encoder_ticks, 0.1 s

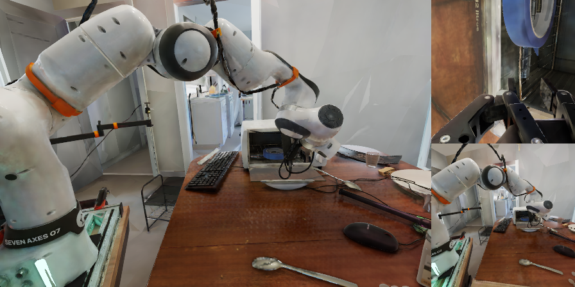R joints 6 56 5 -73 73 136 -25, 795 269 106, 29 77 -57, 21 53 82, 34. Camera 253 -460 407, 23 93 -28, 96 -26 -7
2120,2690,2108,1218,2875,3598,1767,34

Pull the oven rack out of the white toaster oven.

2151,2762,2099,1314,2858,3609,1812,35
